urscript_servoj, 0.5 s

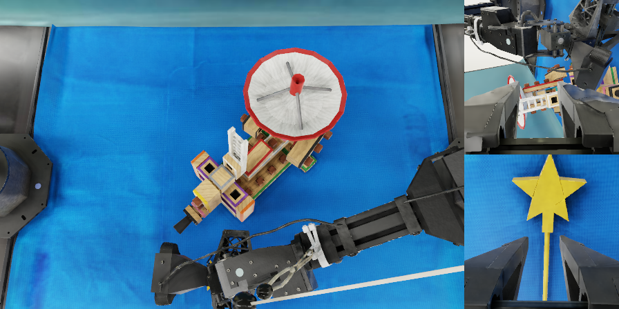R joints 19 35 -13 1 65 22, -167 9 32, 0 3 -100, 100 -5 -1, 24. L joints -71 -10 27 70 75 -15, -244 180 290, 16 -91 -39, -12 38 -92, 29. Camera -174 -5 791, 30 2 -95, 2 -100 -2
servoj([0.3335, 0.6176, -0.2209, 0.0145, 1.1359, 0.3824]) # right
rq_move(168) # right
servoj([-1.2329, -0.1794, 0.4679, 1.2202, 1.3160, -0.2698]) # left
rq_move(150) # left

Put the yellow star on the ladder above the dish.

servoj([0.3333, 0.6391, -0.1998, 0.0144, 1.1242, 0.3821]) # right
rq_move(171) # right
rq_move(149) # left
